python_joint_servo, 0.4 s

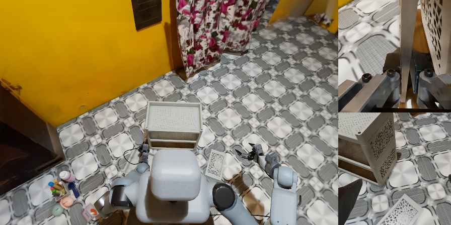R joints -134 50 110 123 53 -34 -52, 298 -437 526, 73 35 -59, 42 -91 -2, 101. L joints 69 -62 7 -80 -21 -2 -34, 490 225 112, 91 7 -41, -3 -97 -25, 9. Camera -104 22 1591, 52 -1 -86, 1 -100 1
right.servo_j([-2.345, 0.867, 1.923, 2.142, 0.919, -0.585, -0.914])
right.gripper.move(0.101)
left.servo_j([1.202, -1.087, 0.126, -1.402, -0.360, -0.043, -0.585])
left.gripper.move(0.009)

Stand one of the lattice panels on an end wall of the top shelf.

left.servo_j([1.225, -1.041, 0.103, -1.484, -0.383, -0.002, -0.585])
left.gripper.move(0.000)
